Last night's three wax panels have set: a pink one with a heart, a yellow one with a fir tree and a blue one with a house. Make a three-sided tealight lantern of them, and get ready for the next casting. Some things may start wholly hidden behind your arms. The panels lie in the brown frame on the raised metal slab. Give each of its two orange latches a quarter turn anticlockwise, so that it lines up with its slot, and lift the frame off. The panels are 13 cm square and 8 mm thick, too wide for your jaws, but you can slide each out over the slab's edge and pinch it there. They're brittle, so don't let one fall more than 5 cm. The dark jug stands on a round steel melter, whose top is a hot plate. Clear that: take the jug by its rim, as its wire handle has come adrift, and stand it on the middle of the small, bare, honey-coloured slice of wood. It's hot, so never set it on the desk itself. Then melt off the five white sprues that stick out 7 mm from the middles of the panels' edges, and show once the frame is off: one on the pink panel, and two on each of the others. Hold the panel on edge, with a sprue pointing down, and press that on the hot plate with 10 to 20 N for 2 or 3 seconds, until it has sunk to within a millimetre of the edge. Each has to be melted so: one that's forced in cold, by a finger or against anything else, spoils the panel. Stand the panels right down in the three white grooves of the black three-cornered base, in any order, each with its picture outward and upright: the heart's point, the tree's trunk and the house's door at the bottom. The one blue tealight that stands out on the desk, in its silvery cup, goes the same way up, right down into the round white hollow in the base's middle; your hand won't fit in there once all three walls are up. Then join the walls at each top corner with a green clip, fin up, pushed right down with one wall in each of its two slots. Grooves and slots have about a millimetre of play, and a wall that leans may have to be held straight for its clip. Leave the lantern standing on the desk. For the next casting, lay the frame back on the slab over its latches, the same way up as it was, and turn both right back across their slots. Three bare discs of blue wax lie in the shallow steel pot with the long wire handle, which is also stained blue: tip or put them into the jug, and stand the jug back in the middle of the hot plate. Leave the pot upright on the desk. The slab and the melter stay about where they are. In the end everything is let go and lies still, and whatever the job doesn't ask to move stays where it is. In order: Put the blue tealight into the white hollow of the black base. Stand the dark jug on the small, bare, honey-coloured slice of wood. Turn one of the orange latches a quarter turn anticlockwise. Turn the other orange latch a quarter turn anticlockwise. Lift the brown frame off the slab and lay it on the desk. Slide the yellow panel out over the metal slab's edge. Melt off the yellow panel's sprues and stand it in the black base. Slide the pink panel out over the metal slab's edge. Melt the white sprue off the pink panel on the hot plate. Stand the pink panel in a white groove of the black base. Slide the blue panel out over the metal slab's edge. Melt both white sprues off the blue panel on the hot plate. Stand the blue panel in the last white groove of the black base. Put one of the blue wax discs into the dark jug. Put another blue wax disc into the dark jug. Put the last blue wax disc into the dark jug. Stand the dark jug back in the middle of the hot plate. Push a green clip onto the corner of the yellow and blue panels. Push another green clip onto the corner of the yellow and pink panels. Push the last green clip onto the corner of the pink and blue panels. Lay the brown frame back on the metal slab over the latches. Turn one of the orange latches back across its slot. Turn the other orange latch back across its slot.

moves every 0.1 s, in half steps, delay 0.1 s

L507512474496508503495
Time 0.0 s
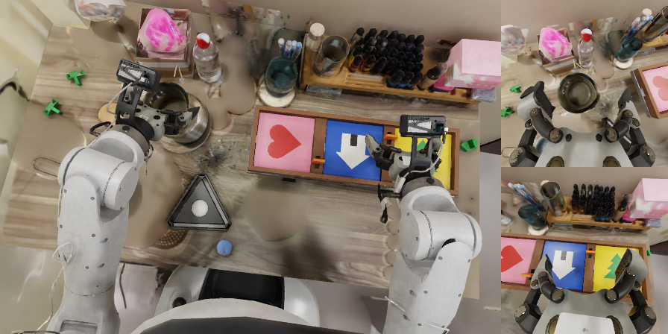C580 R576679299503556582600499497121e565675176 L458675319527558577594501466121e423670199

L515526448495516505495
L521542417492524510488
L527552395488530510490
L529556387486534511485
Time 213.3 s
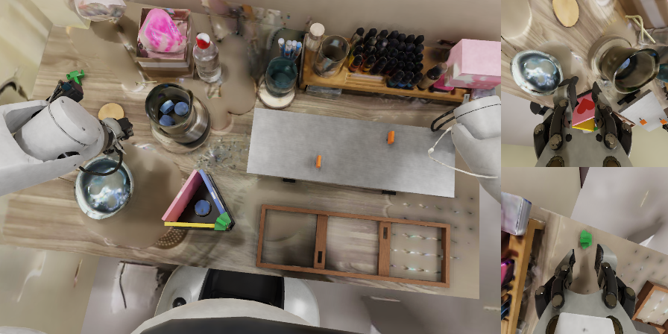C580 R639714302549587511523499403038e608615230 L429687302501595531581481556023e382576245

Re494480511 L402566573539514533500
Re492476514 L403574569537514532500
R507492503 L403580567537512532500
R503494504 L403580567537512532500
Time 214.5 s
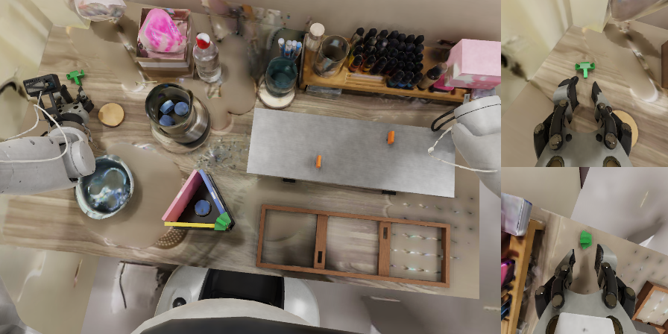C580 R639714302549587511523499403038e605610233 L385718339477548585596500526023e395612262

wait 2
L499506514500490500500
L499514527500482500500
L502516530500488498500
L495518527500494500500
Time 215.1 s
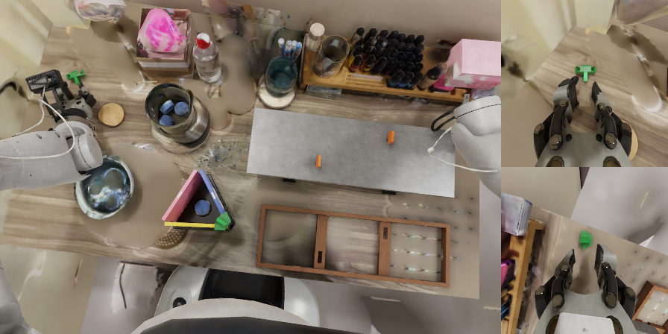C580 R639714302549586511523500403038e605610233 L385719343471548583594500533023e397614263

L486516525
L492516524
L494508511500500500477
L496502503500500500477
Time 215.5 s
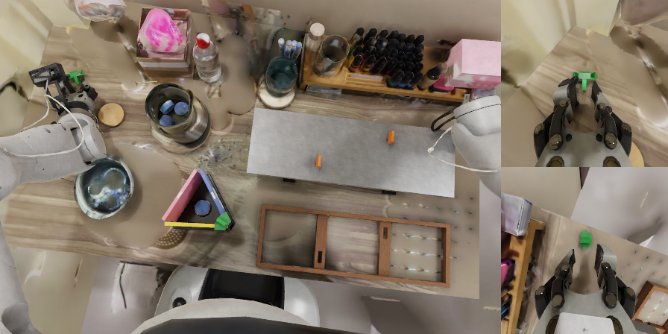C580 R639714302549586511523500403038e605610233 L384722348469547582594501535017e401619264

L498502498500500498488
L498502498500500500493
L498502498500500500493
L498502498500500500493
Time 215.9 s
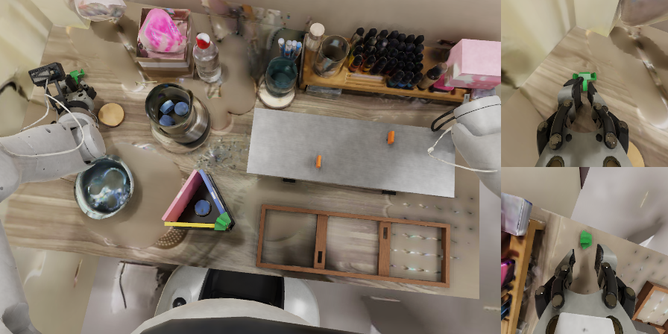C580 R639714302549586511523500403038e605610233 L384722348470547583594500535007e401619264

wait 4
L503472495498500500493
L505442493496502501493
L515434485491506504493
L527446469483510507493
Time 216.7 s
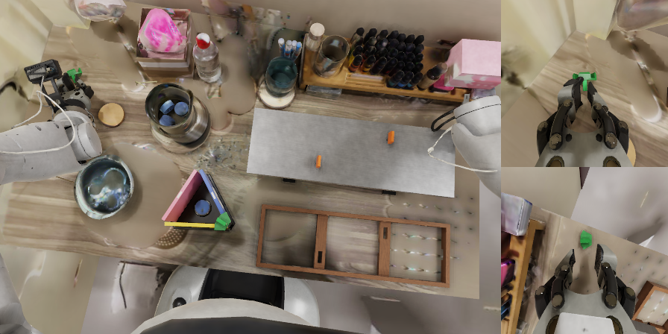C580 R639714302549586511523500403038e605610233 L384716346470549582594502533007e398611264

L552460441467518510493
L565462423456524514493e474404480
L577458412452530517493e486400480
L580456408450530518493
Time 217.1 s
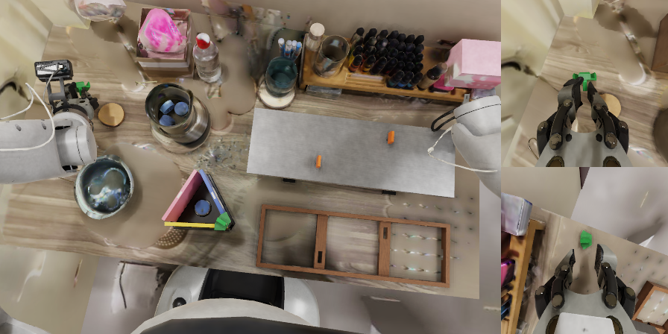C580 R639714302549586511523500403038e605610233 L395709332475567570597519516007e394593262

L584454405449532520493
L584452407449534520493
L582454405447534520493e568412503
L580456408449534522493e576424502
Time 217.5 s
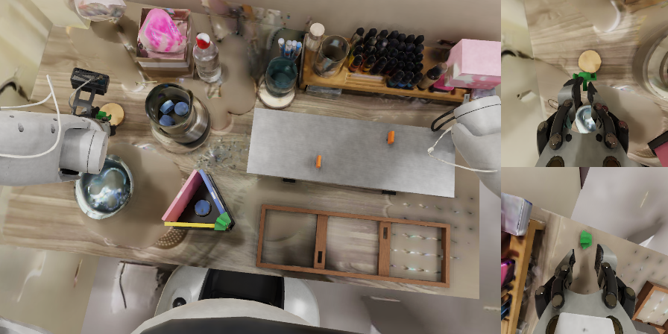C580 R639714302549586511523500403038e605610233 L412702311478587544593532484007e403574263

L582456407449534520493
L586456404449534520493
L582456407449534522493
L584460405449534520493
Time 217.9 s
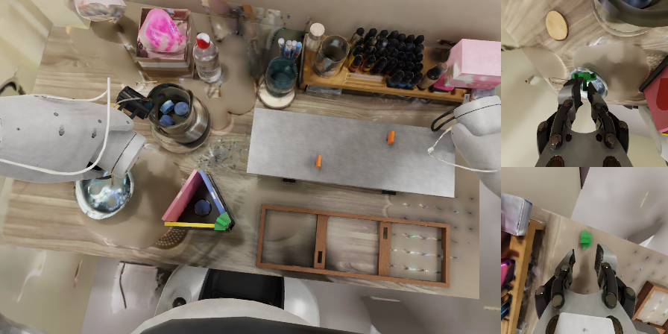C580 R639714302549586511523500403038e605610233 L428694290471595513580532450007e421562263

L582460407449534520493e578492504
L583460409449534520493e572506507
L583464411450532518493
L581466409450530518493
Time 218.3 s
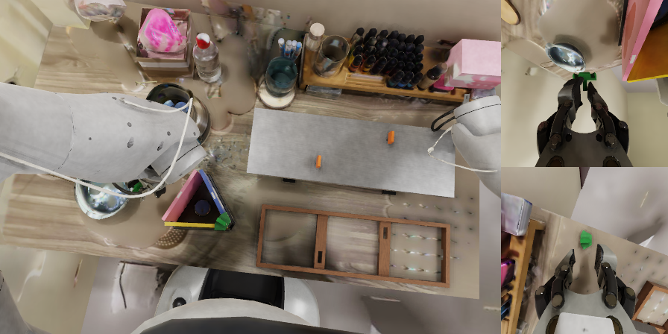C580 R639714302549586511523500403038e605610233 L444686270456589485561517423007e438560264

L562478431462524515493
L550492450472518511493
L527518470485510505493e529538515
L514540487494504501493e516542519
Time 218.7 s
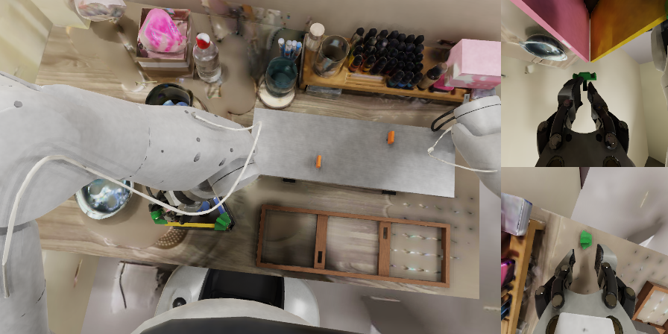C580 R639714302549586511523500403038e605610233 L455682257444578471547501412007e451565266

L503528495
L502510500
hold
hold
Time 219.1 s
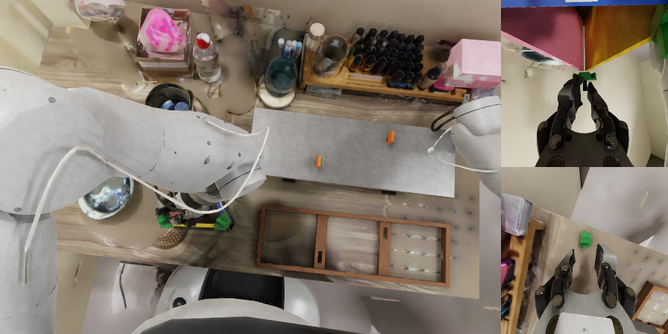C580 R639714302549586511523500403038e605610233 L456687255444577470546499411007e452570268

hold
L500504502498500500493
L500510500496498499493
L500508500
hold
L500506500
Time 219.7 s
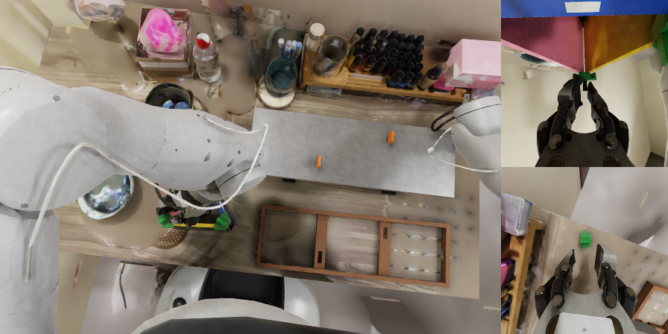C580 R639714302549586511523500403038e605610233 L456688255444577468547498412007e452571268

L500514500
L500514500
L500510500
L500504500
